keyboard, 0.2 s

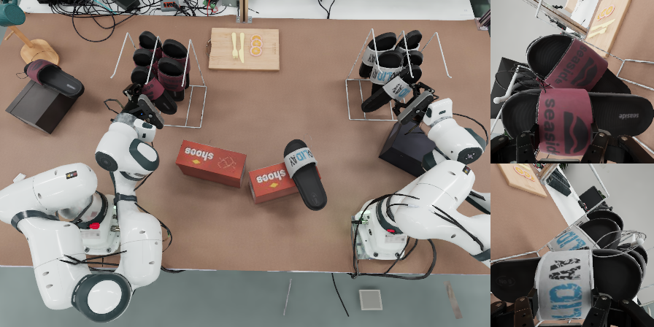R 595 913 605, -20 40 90, 48 -76 44, 63. L -354 895 586, 11 39 91, 37 84 -40, 63. Camera 1108, 0 95 33, 100 -1 0

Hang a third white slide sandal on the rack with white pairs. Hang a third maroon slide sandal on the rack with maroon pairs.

R> x39 L> x39
